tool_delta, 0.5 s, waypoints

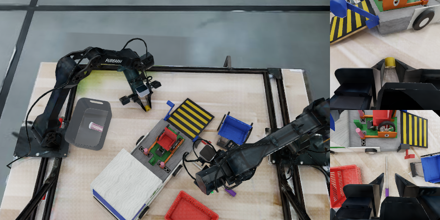R 148 884 203, -19 95 25, 66 -6 74, 26. L -85 1001 480, 36 71 -61, -85 -1 -52, 21. Camera 1013, -1 91 42, 100 1 0

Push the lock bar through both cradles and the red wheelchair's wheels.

R338504533508524499506 L500501500500500500479
